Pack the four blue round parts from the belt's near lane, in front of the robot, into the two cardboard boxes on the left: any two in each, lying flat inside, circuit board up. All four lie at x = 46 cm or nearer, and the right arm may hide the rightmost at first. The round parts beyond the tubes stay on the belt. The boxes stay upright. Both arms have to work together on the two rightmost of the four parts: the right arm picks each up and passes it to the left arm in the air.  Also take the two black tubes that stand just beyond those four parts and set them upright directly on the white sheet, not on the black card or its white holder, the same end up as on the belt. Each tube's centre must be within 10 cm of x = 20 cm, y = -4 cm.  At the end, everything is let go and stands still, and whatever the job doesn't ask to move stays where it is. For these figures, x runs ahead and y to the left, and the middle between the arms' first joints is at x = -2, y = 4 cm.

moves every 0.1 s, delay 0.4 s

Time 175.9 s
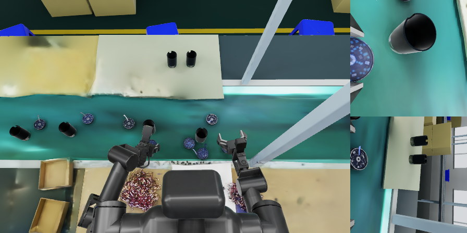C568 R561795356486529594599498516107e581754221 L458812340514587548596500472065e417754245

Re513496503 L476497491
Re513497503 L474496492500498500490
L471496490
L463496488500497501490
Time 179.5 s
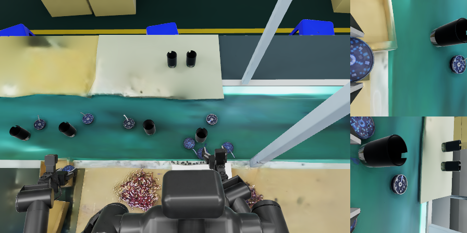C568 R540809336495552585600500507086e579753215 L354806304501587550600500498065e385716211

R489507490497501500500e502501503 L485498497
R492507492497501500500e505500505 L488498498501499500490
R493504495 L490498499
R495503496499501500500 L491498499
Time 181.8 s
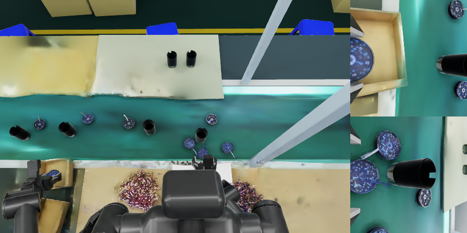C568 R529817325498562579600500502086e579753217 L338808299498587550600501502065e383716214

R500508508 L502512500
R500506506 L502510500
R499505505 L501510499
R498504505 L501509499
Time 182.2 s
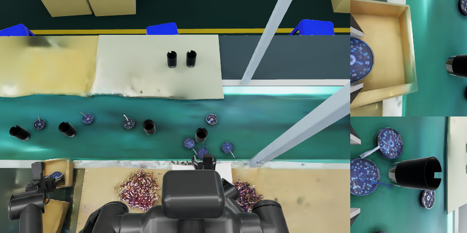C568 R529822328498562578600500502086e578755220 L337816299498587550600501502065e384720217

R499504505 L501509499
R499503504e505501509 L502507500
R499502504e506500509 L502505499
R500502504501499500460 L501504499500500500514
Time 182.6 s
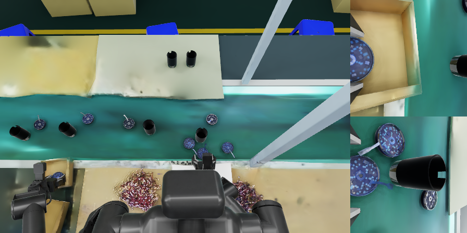C568 R529825329498562578600500502086e578755223 L337820299498587550600501502065e385722219

R500501503501499500460 L501503499500500500505
R500501501500500500470 L501502499
R500500501500500500485 L501502499
R500500501500500500485 L501502498
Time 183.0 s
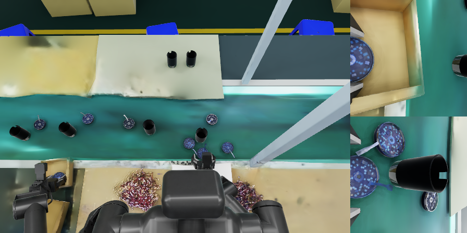C568 R529826331498562579600500502081e579756226 L337822299498587550600501502066e385723220

R500500501500500500485 L501502498
hold
R500493500 L500494499
R499486500500499499490 L500486500
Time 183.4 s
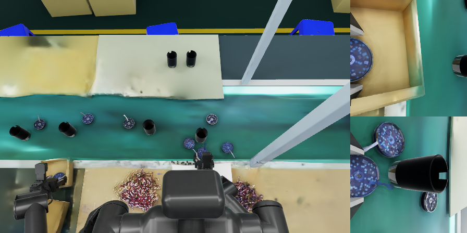C568 R529826331498562579600500503061e580756226 L338822299498587550600501502070e385723220

R486473499503493497490 L501468501501501500500
R473465498504489496490 L503455500501502501500
R462461496505486496490 L517453502502509503500
R457458497506485495490 L532457504504515504500
R464468497505487496490 L534467502504514504500
R472476499504490497490 L529474501503511503500
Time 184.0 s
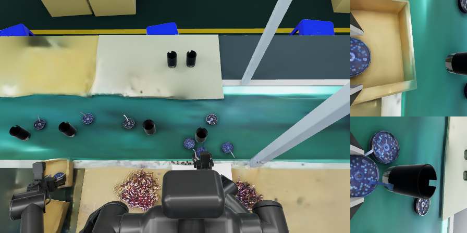C568 R525819330495561579600497509061e582755227 L339813299499586551600500501070e384719216

R478482499504491496490 L527477502503510503500
R484486500503494498490 L518484502502506502500
R485489499503493498490 L519487502502509502500
R482489498504489496490 L525484504504514504500
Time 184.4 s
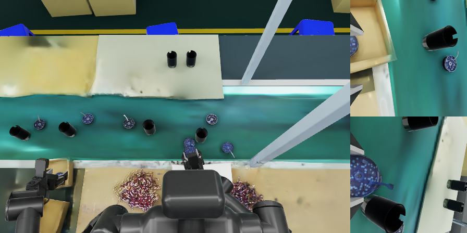C568 R510806328483556581596490527061e583755230 L350797302504583555599506484070e385711206

R478488498504488496490 L529485505505516505500
R478489499505488496490 L528489503505516504500
R477490499505488496490 L528492504505516504516
R478492499504488495490 L528495504505516504516
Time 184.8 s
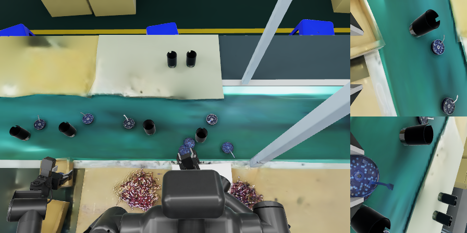C568 R503801328476554581591484538061e584755234 L359790304509581558595511470070e386707202

R477492499504488495490 L531497503504516504511
R477492499505488495490 L530498504504516504500
R477493498505488496490 L531499505505516504500
R477495498505488496490 L530501504505516504500
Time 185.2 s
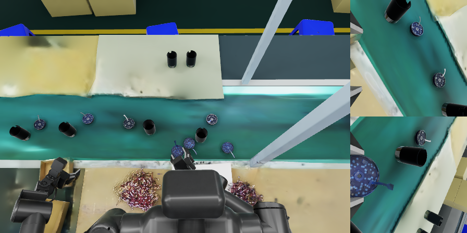C568 R494797326465551579582476552061e585755240 L370785306517577561584521450079e386704200

R477496498505488495490 L531501504504516503500
R476497498504487495490 L530501505504516504500
R475496499504487496490 L529502506505516504500e496504509
R476496500505488496490 L530503506505516504500e496505510
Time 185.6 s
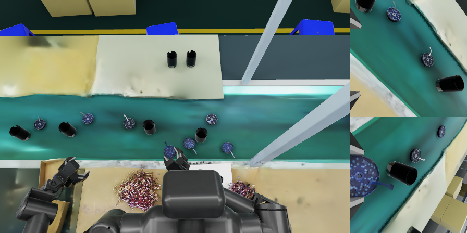C568 R484795325455549575570467563061e584755248 L383784309527574562568530434085e385703200

R476497498505488496490e491498517 L529503506505516504500
R476498498505488495490 L529502507505516504500
R476500498504489495490 L528503507505516504500
R475499498505488496490 L529504507506516504500
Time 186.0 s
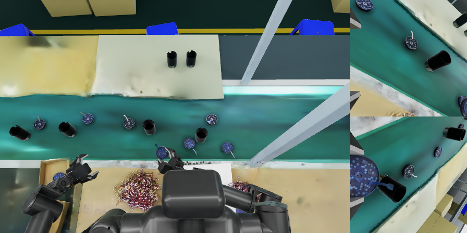C568 R475794324445548568555459573061e582754256 L395785310536572559549539422085e383704204

R476499498505488496490 L529505506505516504500
R476500498504488496490 L529505506505516504500
R475499498504490497490 L528504507505516504500
R476499499504492497490 L528505506505515504500
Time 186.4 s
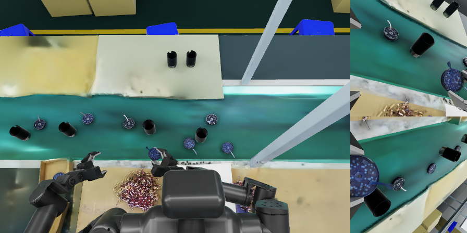C568 R465794322437548561539452578061e579753264 L407786313545571554526548416085e380704210

R485499499502495498490 L517502504503508502500
R487499499502496499490 L515503503501505501500
R486501498502496499490 L518504504502505501500
R484501498501496499490 L519503505502506501500
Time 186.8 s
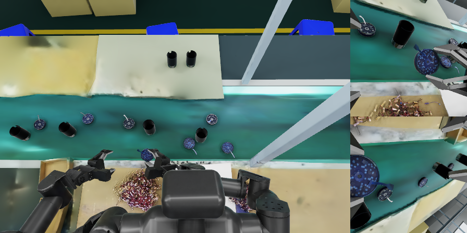C568 R455795321431549554524446580061e574751271 L419789315553570548504555417085e377704219

R487500499501497499490 L515502504501504501500
R490499499502497499490 L511501504501503501500e499502507
R491500499 L510501502501503501500e500503505
R492500499501498500490 L508500503
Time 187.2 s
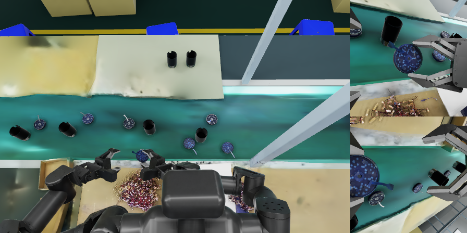C568 R450796320429550550518443580061e570750274 L426791316555570545495557418085e375703225

R493499499 L508500503501502501500
R494499499501498499490 L508501503
R493499499 L508501502501502500500
R494499499 L506500502
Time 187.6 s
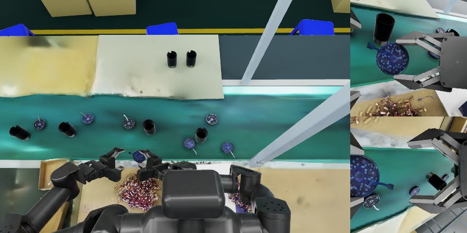C568 R446796320428550549514442580061e567750276 L430791317556570544491558419085e374703229

R497500499 L502499502
hold
hold
hold
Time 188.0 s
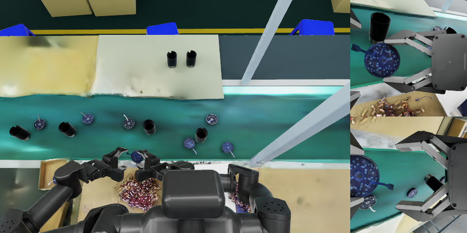C568 R444796320428550548512441580061e565750277 L433792318557570543488558420085e374703232

hold
L506506503
L510511506
L510510506
L508506507
L507506506
L506506505
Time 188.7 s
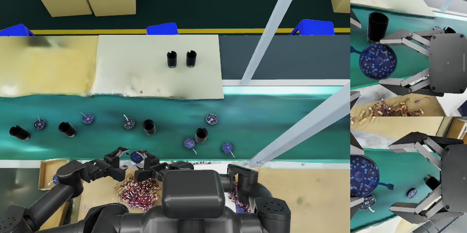C568 R444796320428550548512441580061e564750277 L435794318557570543488559420085e374703234

L505505504
L505504504
L504505503
L503504502500500500460
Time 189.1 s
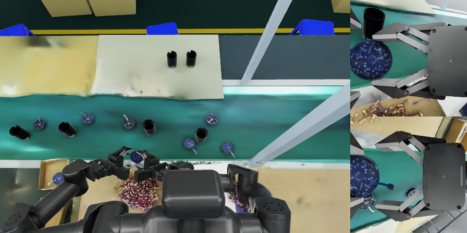C568 R443796320428550548512441580061e564750277 L438797320557570543488559420085e375708236

L502503502500500500460
L501502501500500500471
L501500500500500500483
R499498499 L500500500500500500483
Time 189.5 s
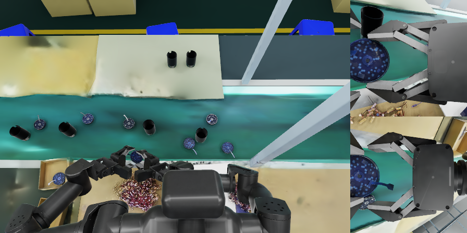C568 R443796320428550548512441580061e564750277 L440799321557570543488559420080e376712235

R499498499 L500500500500500500484
hold
hold
hold
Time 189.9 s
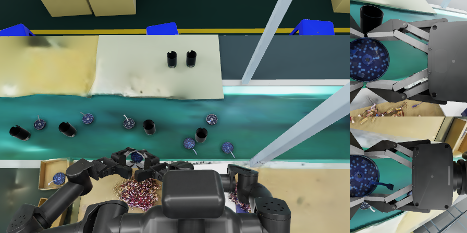C568 R444797320428550548512441580061e564750277 L440799322557570543488559420062e377713235

hold
R499499500500499500518
R499499500500499500518
R501501501500500500514
R504504503
R503504502
R502503502
R502502501
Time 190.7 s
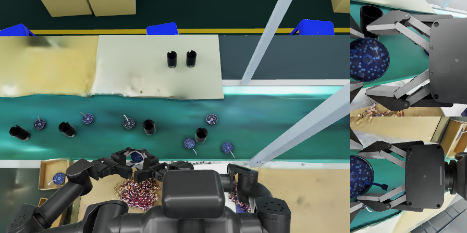C568 R443795319427549547512441580075e564749277 L440799322557570543488559420062e377713235

R506498498 L495496498
R511494494 L490491495
R519496496498505502500 L483493489498494498490
R526501499497509504500 L478498483497488496490
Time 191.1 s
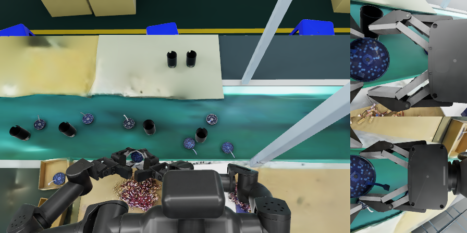C568 R443796319427550547512441580078e565749277 L440799322557570543488559420062e376712235

R529505500497511504500 L475505478495487497490
R529505501497511504500 L476507475494487497490
R528506501496510504500 L475505478495485495490
R528506502496510504500 L474504480495484495490
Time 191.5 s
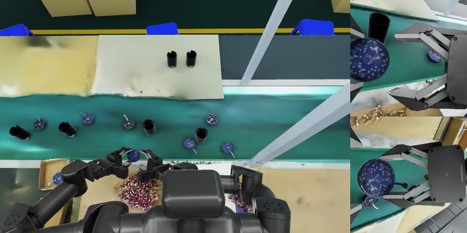C568 R449794319429549550517442580078e569750275 L435795321556568548496560420062e374706234

R528505502497511504500 L475503482496485495490
R528505502497511504500 L475503483496485495490
R528506502496510504500 L475503483496485495490
R529506503497511504500 L474503483496484496490
